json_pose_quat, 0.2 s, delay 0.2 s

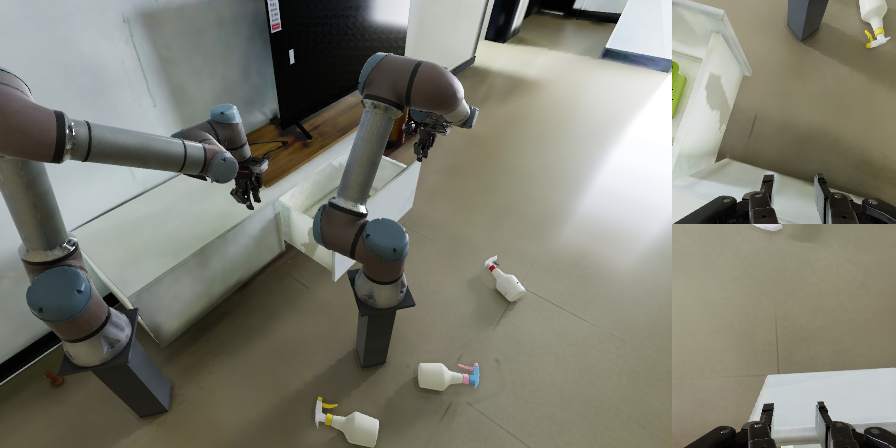R 593 -757 446, -1 1 -100, -56 83 1, 36. L 333 -49 541, -8 -9 -99, -80 60 1, 36. Camera -603 -117 1314, 70 -16 -69, -22 -98 0
{"right": {"position": [0.593, -0.757, 0.446], "rotation": [0.003, 0.293, -0.956, -0.004], "gripper": 0.036}, "left": {"position": [0.333, -0.049, 0.541], "rotation": [0.054, 0.446, -0.893, 0.023], "gripper": 0.036}}

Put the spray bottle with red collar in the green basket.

{"right": {"position": [0.496, -0.898, 0.330], "rotation": [0.003, 0.243, -0.970, -0.004]}}
